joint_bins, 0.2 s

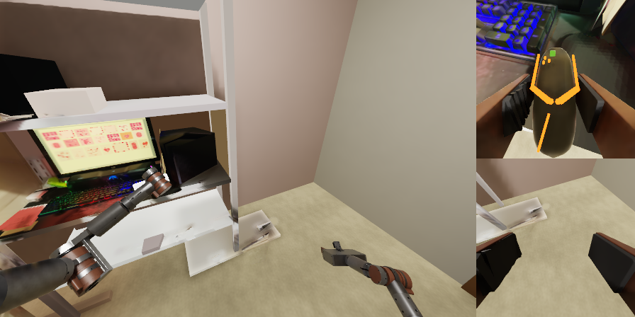R joints -102 79 113 -99 25 46 -10, 651 -457 -239, 73 1 -68, -1 -100 -2, 72. L joints -130 -75 123 -83 9 96 -71, 826 454 28, 56 41 -72, 60 -80 1, 41. Torso joints 348. Base. Camera 147 0 565, 88 0 -47, 0 -100 -2

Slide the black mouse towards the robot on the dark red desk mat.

128 128 128 128 128 128 128 255 129 128 128 127 128 128 128 137 128 128 128 128
